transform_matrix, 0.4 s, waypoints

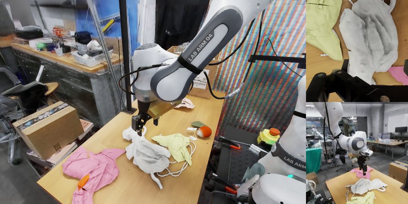R 502 140 161, -3 -1 -100, 28 96 -2, 88. Camera 260 536 609, 41 -73 -55, -86 -51 3
matrix: -0.960 0.278 -0.029 0.502 0.278 0.961 -0.008 0.140 0.026 -0.016 -1.000 0.161; gripper: 0.088

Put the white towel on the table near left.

matrix: -0.967 0.254 -0.001 0.507 0.254 0.967 -0.002 0.141 0.000 -0.002 -1.000 0.165
